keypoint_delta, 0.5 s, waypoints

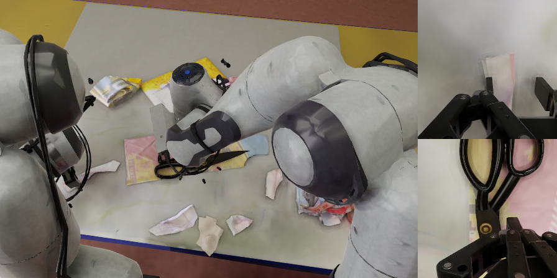R -36 923 511, 2 100 2, -21 -2 98, 0. L -385 949 441, 0 100 -1, -49 1 87, 52. Camera 968, 0 86 51, 100 0 0

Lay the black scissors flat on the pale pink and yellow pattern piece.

R504507475505499449486499543 L500500500503500496498500504
